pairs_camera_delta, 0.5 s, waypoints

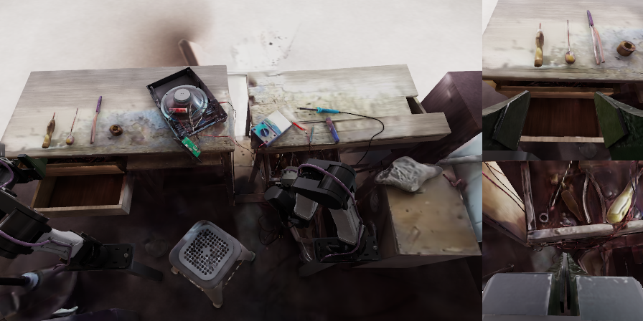R 171 102 1072, 7 -56 82, 100 4 -6, 0. L -697 1 894, -5 -74 68, 100 -5 1, 87. Camera 933, 0 -47 -88

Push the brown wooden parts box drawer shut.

R: position x=-3 y=+15 z=+49 rotation rx=+10.9 ry=+2.7 rz=+5.3 | L: position x=+0 y=+0 z=+0 rotation rx=+0.0 ry=+0.1 rz=+0.0
